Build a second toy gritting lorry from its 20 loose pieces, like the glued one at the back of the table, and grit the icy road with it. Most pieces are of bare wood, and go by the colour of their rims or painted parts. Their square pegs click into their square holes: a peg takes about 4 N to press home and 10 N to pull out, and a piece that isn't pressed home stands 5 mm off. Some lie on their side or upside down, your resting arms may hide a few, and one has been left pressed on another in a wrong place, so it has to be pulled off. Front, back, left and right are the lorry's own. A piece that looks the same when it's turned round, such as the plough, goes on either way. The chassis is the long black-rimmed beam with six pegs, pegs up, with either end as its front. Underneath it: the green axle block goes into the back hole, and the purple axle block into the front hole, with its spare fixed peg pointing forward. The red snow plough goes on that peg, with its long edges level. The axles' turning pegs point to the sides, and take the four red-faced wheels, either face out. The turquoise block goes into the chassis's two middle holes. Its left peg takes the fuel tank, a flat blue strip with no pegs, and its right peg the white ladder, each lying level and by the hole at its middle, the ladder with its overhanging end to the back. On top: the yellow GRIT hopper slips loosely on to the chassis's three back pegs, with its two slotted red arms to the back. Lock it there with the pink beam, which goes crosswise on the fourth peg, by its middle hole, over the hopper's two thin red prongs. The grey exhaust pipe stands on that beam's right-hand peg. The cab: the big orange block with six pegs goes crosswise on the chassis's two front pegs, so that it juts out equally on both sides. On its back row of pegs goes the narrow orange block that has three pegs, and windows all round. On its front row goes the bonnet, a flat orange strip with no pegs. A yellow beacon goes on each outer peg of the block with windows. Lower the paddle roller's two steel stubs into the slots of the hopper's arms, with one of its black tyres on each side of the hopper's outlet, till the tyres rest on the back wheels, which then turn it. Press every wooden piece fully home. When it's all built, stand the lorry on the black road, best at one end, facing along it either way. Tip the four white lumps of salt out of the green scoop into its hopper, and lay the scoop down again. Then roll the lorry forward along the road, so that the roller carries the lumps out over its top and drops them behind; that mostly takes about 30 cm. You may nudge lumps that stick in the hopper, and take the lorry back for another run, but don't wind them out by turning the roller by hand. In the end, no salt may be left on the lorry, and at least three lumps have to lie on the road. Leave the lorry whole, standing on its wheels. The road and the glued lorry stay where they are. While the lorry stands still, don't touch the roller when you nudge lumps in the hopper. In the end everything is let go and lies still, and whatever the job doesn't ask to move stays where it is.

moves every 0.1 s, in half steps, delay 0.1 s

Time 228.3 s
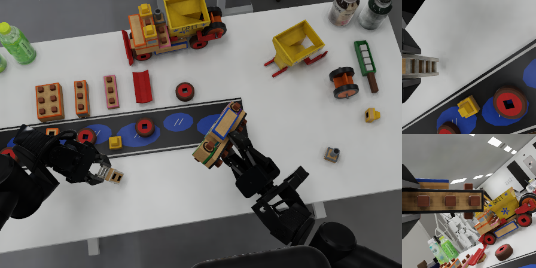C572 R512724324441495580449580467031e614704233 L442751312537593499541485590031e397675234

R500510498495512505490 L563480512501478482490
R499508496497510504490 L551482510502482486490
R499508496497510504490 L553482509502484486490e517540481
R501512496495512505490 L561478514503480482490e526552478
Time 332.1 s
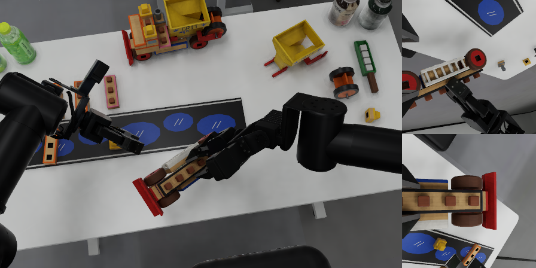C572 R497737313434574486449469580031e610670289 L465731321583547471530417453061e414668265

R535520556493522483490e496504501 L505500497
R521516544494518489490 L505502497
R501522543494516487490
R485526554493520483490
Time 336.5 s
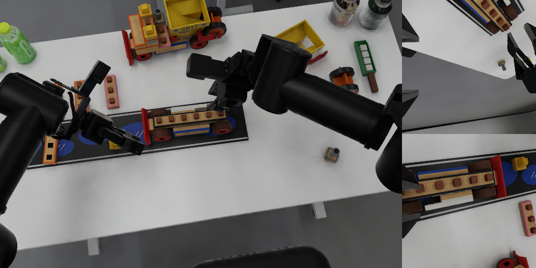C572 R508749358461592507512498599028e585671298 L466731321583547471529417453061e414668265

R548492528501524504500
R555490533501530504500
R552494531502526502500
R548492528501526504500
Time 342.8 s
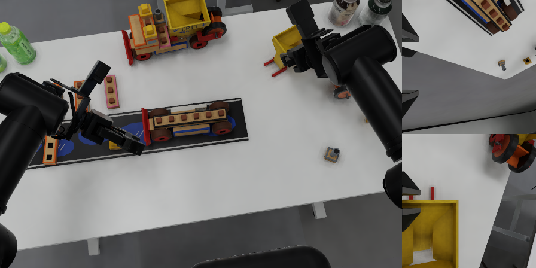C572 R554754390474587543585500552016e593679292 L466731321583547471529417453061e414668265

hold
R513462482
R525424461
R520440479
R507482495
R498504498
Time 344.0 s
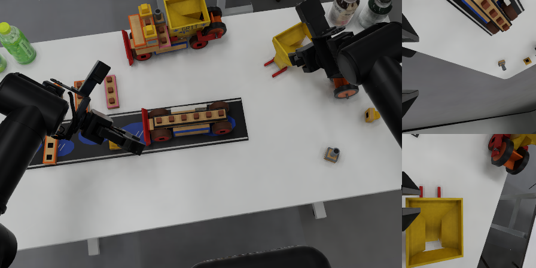C572 R557747386474587543585500552016e599679290 L466731321583547471529417453061e414668265

R488522510502500502500
R493510507
R495510503
R493514505
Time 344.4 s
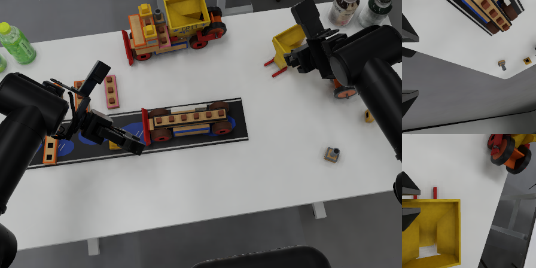C572 R556751388473586543586500552016e595680291 L466731321583547471529417453061e415668265

R493516505
R493512507
R495510507
R495508505
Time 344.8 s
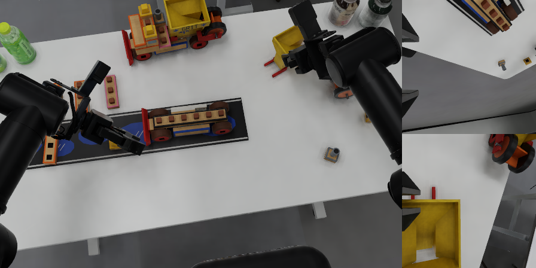C572 R555754389473586543585501552016e593680291 L466731321583547471529417453061e415668265

R495506503
R496502501500498500483
R496500501500498500483
R496500499500500500491
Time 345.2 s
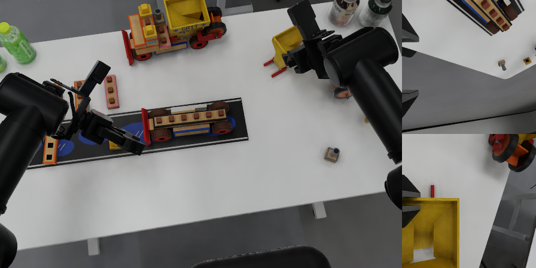C572 R555755390473586543585500552010e592679292 L466731321583547471529417453061e415668265

R496502499498500500491
R496502499498500500491
hold
hold
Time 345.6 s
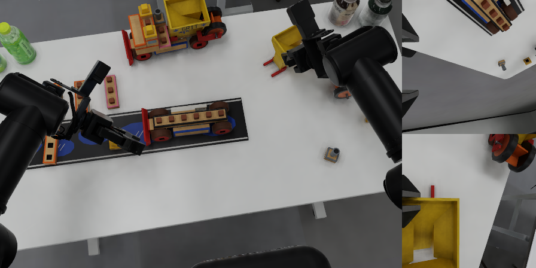C572 R554755390474586543585500552010e592679292 L466731321583547471529417453061e415668265

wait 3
R498500498500500502514
R498500498500500502508
R500500498500500500505
R506500501
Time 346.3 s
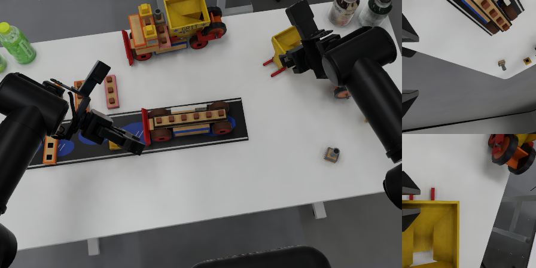C572 R553755389473586543585501552018e592679292 L466731321583547471529417453061e415668265

R504500501
hold
R515462482
R528424464
R521438481
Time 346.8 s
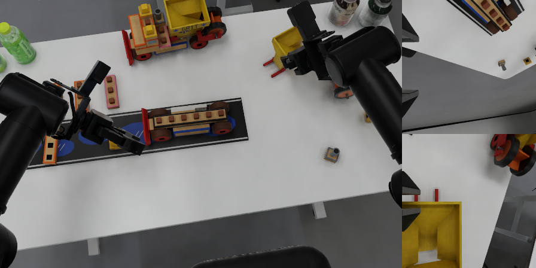C572 R556748385474587542585501552017e596680291 L466731321583547471529417453061e415668265

R507476497
hold
hold
hold
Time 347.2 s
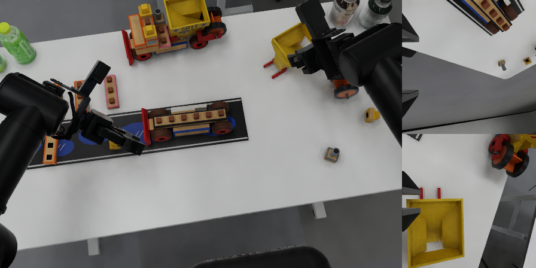C572 R557745385473586543585501552017e600679289 L466731321583547471529417453061e415668265

hold
R495514507
R490526513500496500500
R484530510
R486522510
R491512507
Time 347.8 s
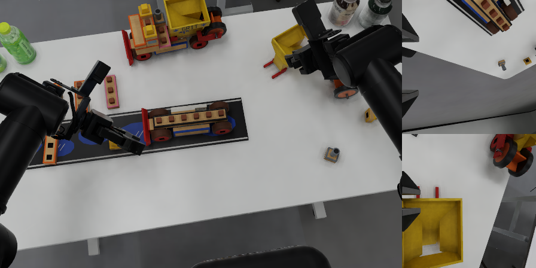C572 R556750387473586542585501553017e597679290 L466731321583547471529417453061e415668265

R493508505
R493510507
R491512507
R491512507
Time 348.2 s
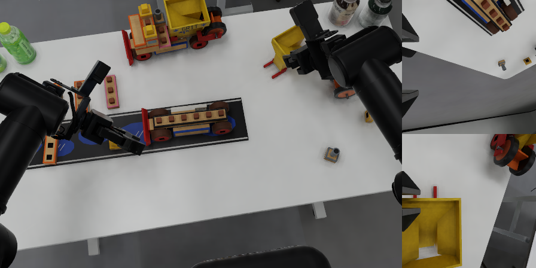C572 R555753388473586542585501553017e595679291 L466731321583547471529417453061e415668265

R493510507
R493508505
R493506503
R494502501502498500483
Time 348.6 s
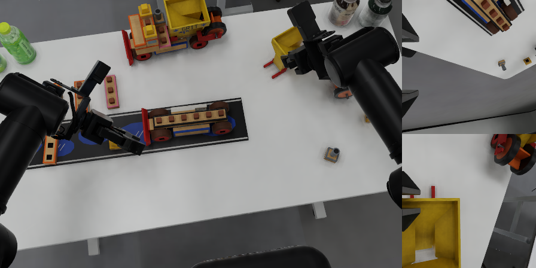C572 R554755389473586542585501553017e593679292 L466731321583547471529417453061e415668265

R494500501500498500482
R496500499500498500491
R496502499500498500492
R496502499500498500492
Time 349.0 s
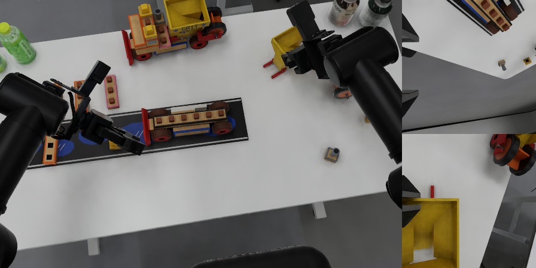C572 R554754389473586543584500554009e593679292 L466731321583547471529417453061e415668265

hold
hold
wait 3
R498500500500500500514
R498500500500500500509
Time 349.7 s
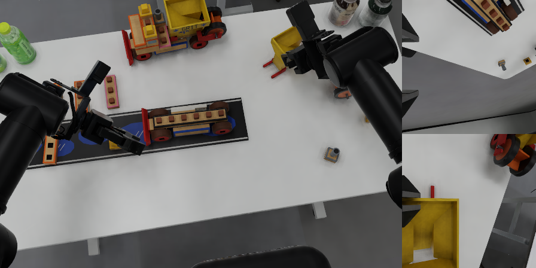C572 R554754389472586542584500554010e593679292 L466731321583547471529417453061e415668265

R500500500500500500506
R504500501
R504500501
R504500501
R515462480
R529424462
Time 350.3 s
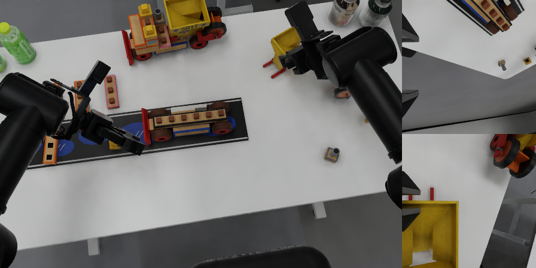C572 R553754388472586542584501555017e594679291 L466731321583547471529417453061e415668265

R524438480
R507478497
hold
hold
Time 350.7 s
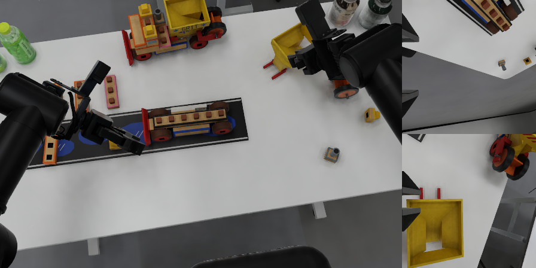C572 R557745384472586542584500554017e601679289 L466731321583547471529417453061e415668265

hold
R493514507
R490528511
R486530510
R490520511
R492508509
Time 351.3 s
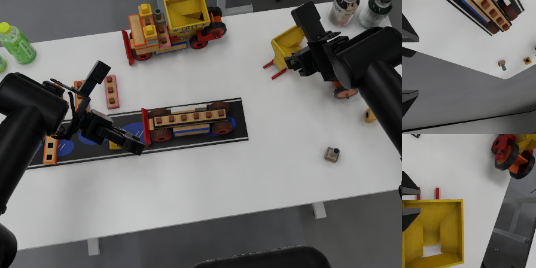C572 R555751386472586542584500554017e598680290 L466731321583547471529417453061e415668265

R495510507
R495510507
R493512507500498500500
R495510507
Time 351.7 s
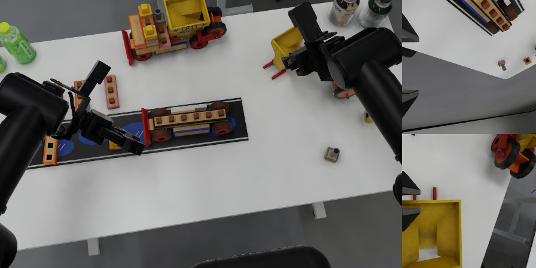C572 R554753387472586542584501555017e595680290 L466731321583547471529417453061e415668265

R495508507
R497506506
R495506505
R497502504500500500483
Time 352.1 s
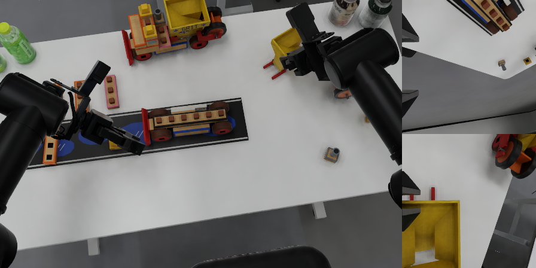C572 R554755388472586542584501555017e594680291 L466731321583547471529417453061e415668265

R498500502500498500483
R496500499500498500491
R496500499500500500490
R496500499500500500490
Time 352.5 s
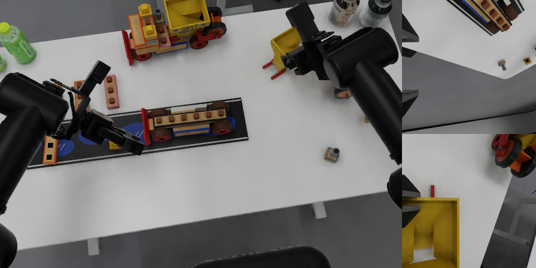C572 R554755388472586542584500555010e593680291 L466731321583547471529417453061e415668265

hold
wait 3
R498500500500500500514
R498500500500500500507
R498500500500500500505
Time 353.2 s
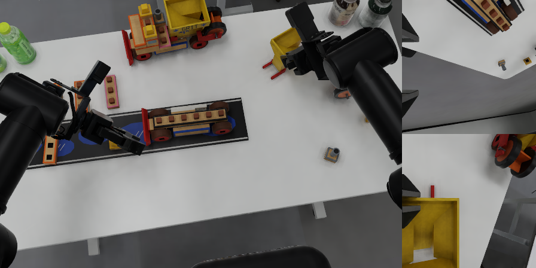C572 R553755388472586542584500555014e593680291 L466731321583547471529417453061e415668265

hold
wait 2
R515462482
R529424462
R526440480
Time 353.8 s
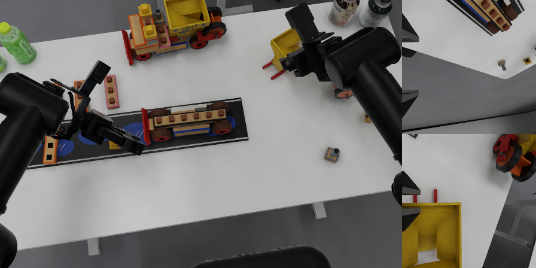C572 R555748384472587541584500555017e597680290 L466731321583547471529417453061e415668265

R511480498
hold
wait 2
R498494502491500494500
R495490505484500489500
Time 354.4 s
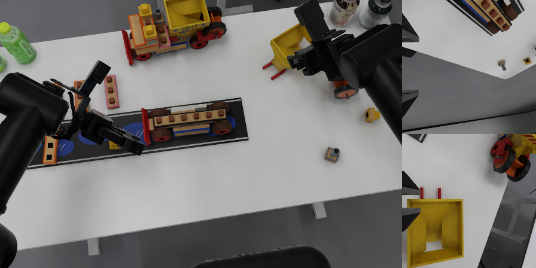C572 R557746383473587541584500555017e600678289 L466731321583547471529417453061e415668265

R486480514482498489500
R490480514482498487500
R494484511491500492500
R497488508
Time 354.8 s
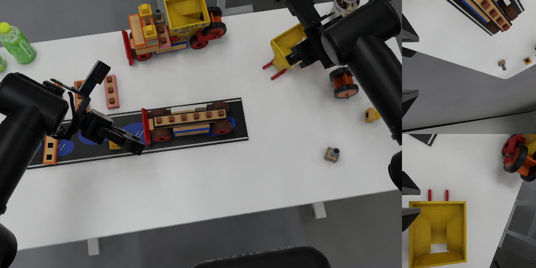C572 R555743385480594529583501556017e591671297 L466731321583547471529417453061e415668265

R504496503
R504498503
R502498502
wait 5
R497516506
R494528511
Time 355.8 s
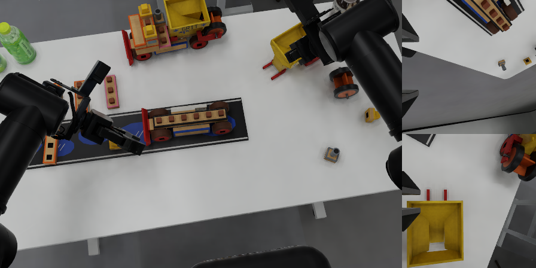C572 R555744385480594529583501555017e588670298 L466731321583547471529417453061e415668265

R490532509
R493526507
R495514503
R495512503498500498500
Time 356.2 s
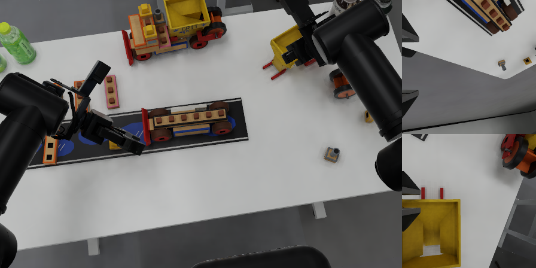C572 R554749387480594528583501555017e584670299 L466731321583547471529417453061e415668265

R495512505
R493514503
R497514504
R495512503
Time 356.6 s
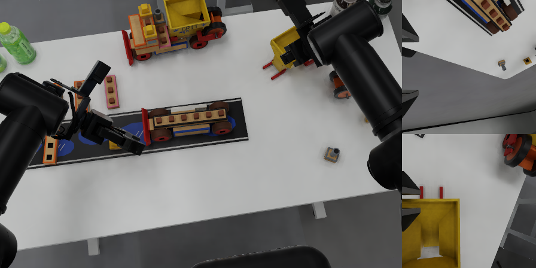C572 R554752388481594528584500555017e581669299 L466731321583547471529417453061e415668265

R493508503
R495506503
R496504501502498500483
R498502500500498500483
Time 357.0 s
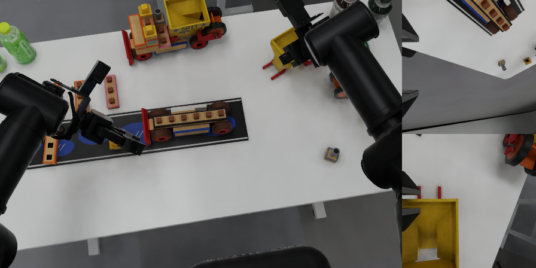C572 R553753388481594529583500555009e579669300 L466731321583547471529417453061e415668265

R500502498500500500491
hold
hold
hold
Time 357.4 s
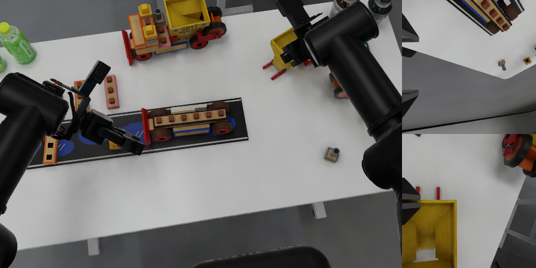C572 R553753388481594529583500556004e579669300 L466731321583547471529417453061e415668265

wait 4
R499490496
R499478492
R497468491
R494462497
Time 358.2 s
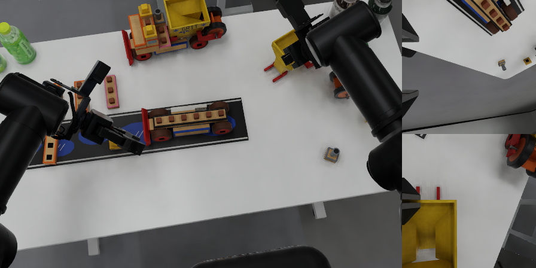C572 R554750386482594528583500555004e582670299 L466731321583547471529417453061e415668265

R494476501
R495488503
R497494504
R497492506
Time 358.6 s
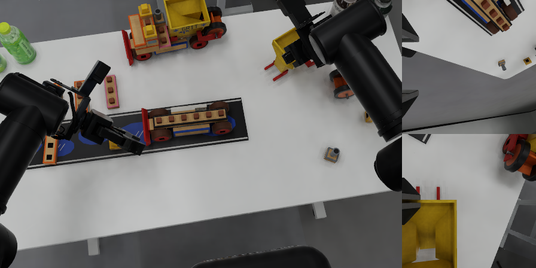C572 R553748385481594528583500555004e585670299 L466731321583547471529417453061e415668265

R497492506
R495492505
R495492505
R495494503
R496496501
hold
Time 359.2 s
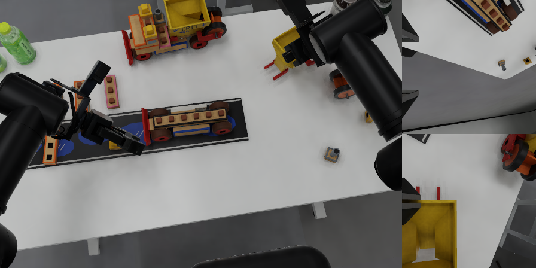C572 R553747386481594528583500555004e585670299 L466731321583547471529417453061e414668265

hold
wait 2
R484482485500504500497 L492510511505490507500
R466462472500508500497 L484520522512480514500
R465464478 L485514516509482510500
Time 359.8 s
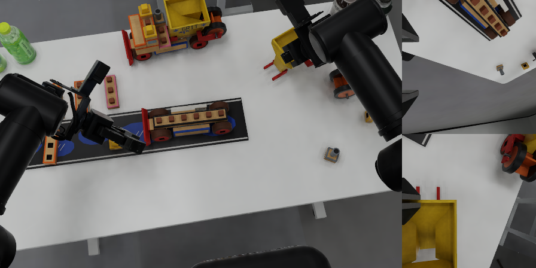C572 R550743383483594529585499553004e585671298 L464733323582552479538421451061e413668264

R464472470500506502497 L487514516509482510500
R459476455500508500497 L484522522512478514500
R457480463499504506497 L485516516509484510500
R462488457499506506497e506522487 L486516514509484510500
